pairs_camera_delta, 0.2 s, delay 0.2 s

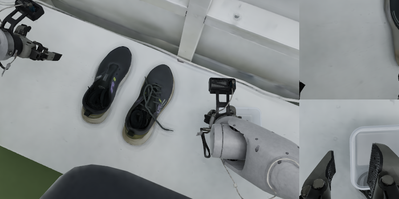R 209 41 943, 8 -23 97, 100 4 -8, 38. L -302 -153 905, 34 -15 93, 82 52 -22, 111. Camera 1022, 0 -25 -97

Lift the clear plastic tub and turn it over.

R: position x=+12 y=+5 z=+12 rotation rx=+0.2 ry=+0.5 rz=+0.1 grip=-2 | L: position x=+0 y=+0 z=+0 grip=+1
